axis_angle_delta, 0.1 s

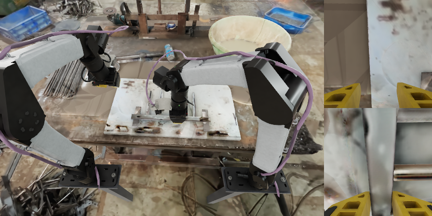R 228 -27 37, -1 0 -100, 100 -4 -1, 22. L 320 249 132, 25 -1 -97, -4 -100 0, 37. Camera -124 8 607, 57 4 -82, 3 -100 -3

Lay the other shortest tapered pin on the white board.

right position: 0.7 0.2 0.4; rotation: 0.05 -0.94 -0.33 1.2; gripper: 0.0
left position: 0.0 0.0 0.0; rotation: 0.94 0.33 -0.07 0.1; gripper: 3.7
